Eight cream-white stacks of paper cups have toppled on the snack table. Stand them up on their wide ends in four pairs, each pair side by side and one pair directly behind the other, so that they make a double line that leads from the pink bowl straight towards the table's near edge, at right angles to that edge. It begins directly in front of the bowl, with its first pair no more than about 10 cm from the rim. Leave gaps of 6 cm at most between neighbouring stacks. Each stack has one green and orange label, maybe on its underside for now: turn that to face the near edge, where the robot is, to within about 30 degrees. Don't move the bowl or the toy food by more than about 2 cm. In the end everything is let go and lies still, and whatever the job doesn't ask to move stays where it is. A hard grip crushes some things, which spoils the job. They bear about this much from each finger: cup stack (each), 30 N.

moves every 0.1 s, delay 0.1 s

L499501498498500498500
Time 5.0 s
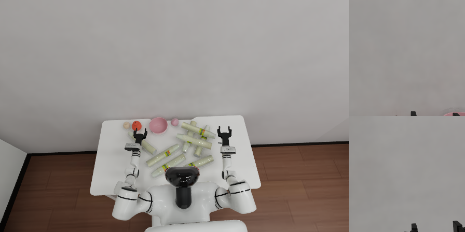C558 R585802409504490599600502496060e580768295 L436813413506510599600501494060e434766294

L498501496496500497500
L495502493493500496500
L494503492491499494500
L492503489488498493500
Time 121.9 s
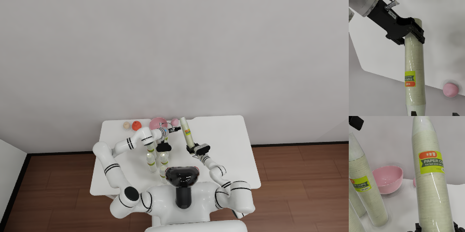C558 R524816381460556573590508543047e580769272 L501775393543573553411545510059e416716329

R491491497502500498500 L506503503
R492493497 L506502503499499500500
R492493498502500499500 L505503503
R494493498 L506502503499499500500
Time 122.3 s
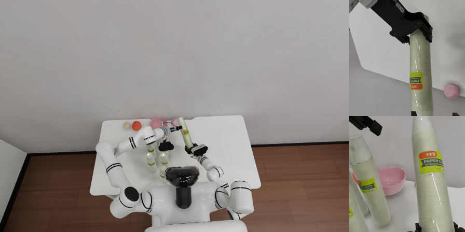C558 R522814380462556574590505543047e575770270 L503776395542574553411546507059e418717331

R493493498501500499500 L506503502
R495495499 L505502501
R496497500 L502501500
R498498500
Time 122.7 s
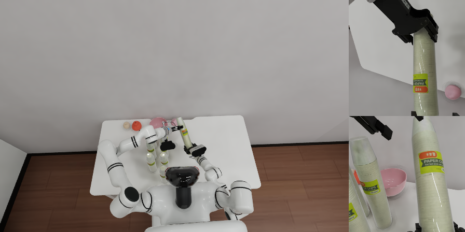C558 R520812379463556574590504542047e573770268 L504777395542574553411546506059e420717332

R498498500
R498498501
R498498501
R498498500
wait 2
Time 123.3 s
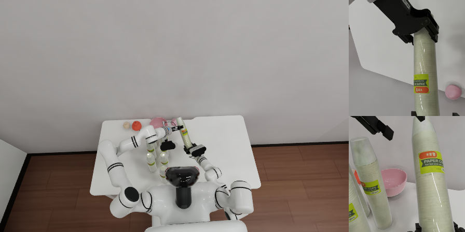C558 R520812379463555574590503543047e572770268 L504777395542574553411546506059e420717332

hold
hold
L504505504499500499500
L509510509498499499500
L511515511
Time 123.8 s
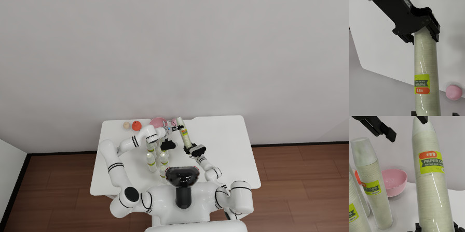C558 R520812379463555575590503543047e572770268 L505779397542574552411546505059e422718332

L512516510
L509514509
L508511508
L506509507
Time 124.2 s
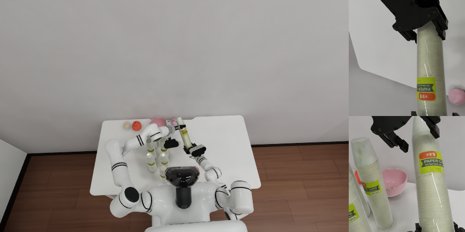C558 R520812379463555575590503543047e572770268 L509785401542575552412546504059e427721334

L505507505
L504506504
L504504503
L503504503
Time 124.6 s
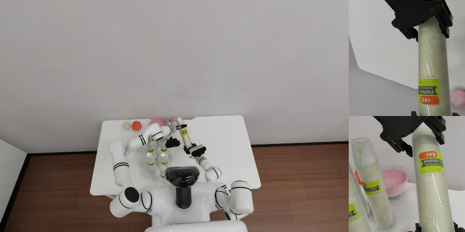C558 R520812379463555575590503543047e572770268 L510787403542575552412546504059e429723334

L504504504
L503505504
L503503502
L502502501500500500494
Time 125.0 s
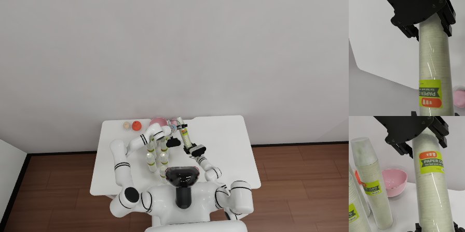C558 R520812379463555575590503543047e572770268 L512789404542575552411546504059e431724335

L501500500500501500494
L500500500500501500488
L501499500500500499488
L501498500500500499488
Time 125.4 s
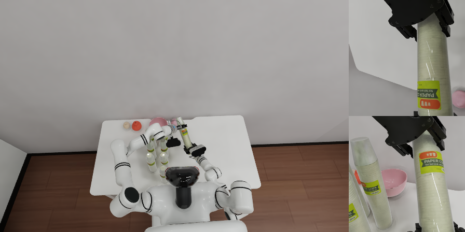C558 R520812379463555575590503543047e572770268 L511790404541575552411546505050e431724335

L501498500500500499488
L501499500500500499488
L501499500500500500488
L501499500500500500494
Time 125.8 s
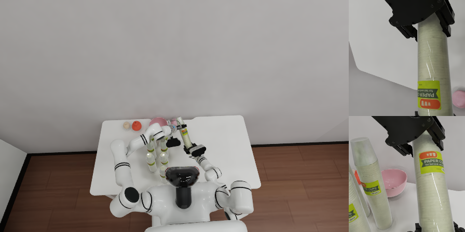C558 R520812379463555575590503543048e572770268 L511789404542575552411546505047e431724335

L501499500500500500494
L501499500500500500494
L501500500500500500504
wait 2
R500501500500500500514
